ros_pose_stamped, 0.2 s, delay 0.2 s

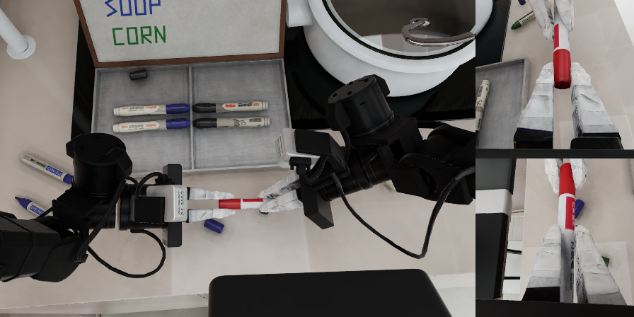R 239 -5 133, -15 82 -55, 96 0 -27, 13. L 238 53 129, 7 -95 -31, -97 2 -26, 15. Camera 99 39 684, 35 -1 -94, -3 -100 0
right_pose: {position: {x: 0.2391, y: -0.0047, z: 0.1329}, orientation: {x: -0.665, y: -0.575, z: -0.242, w: 0.410}}
right_gripper: {position: 0.0134}
left_pose: {position: {x: 0.2383, y: 0.0525, z: 0.1295}, orientation: {x: 0.511, y: -0.628, z: 0.480, w: 0.338}}
left_gripper: {position: 0.0147}

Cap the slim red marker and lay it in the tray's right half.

right_pose: {position: {x: 0.2390, y: -0.0045, z: 0.1341}, orientation: {x: -0.666, y: -0.575, z: -0.242, w: 0.410}}
right_gripper: {position: 0.0000}
left_pose: {position: {x: 0.2372, y: 0.0522, z: 0.1292}, orientation: {x: 0.511, y: -0.627, z: 0.480, w: 0.339}}
left_gripper: {position: 0.0274}
